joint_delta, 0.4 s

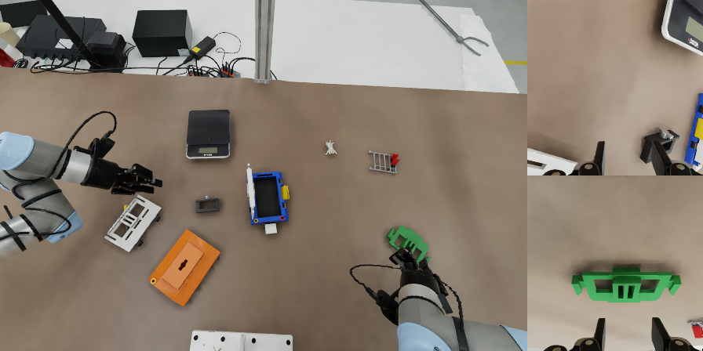R joints 8 -95 122 -105 56 -43, 314 -463 76, 57 -49 -66, 66 76 0, 44. L joints -48 -109 -73 -172 -131 -99, 485 289 73, 7 -63 -77, 26 -74 62, 44. Camera 255 -28 725, 40 -1 -92, 4 -100 3

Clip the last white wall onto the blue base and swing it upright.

R500500500500500500499 L491507496514478668501
